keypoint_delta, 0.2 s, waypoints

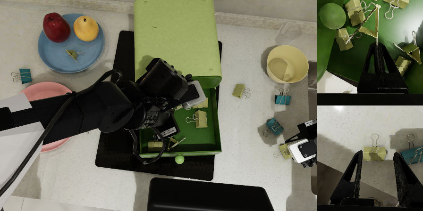R 349 694 87, -33 94 -11, -33 -1 94, 38. L 25 593 158, 36 90 24, 39 10 -92, 2. Camera 760, 0 96 28, 100 0 0

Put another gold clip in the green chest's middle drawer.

R498540498498500504502500496 L500545500498500504502500496
